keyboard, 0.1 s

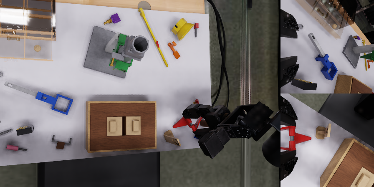R 420 772 -67, -17 98 -11, -55 0 84, 50. L -170 772 -15, 61 63 49, 51 15 -84, 39. Camera 876, 30 95 4, 95 -30 0

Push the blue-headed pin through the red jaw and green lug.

R> x43 L> a7 f2 s11 k2 e1 j2 x1
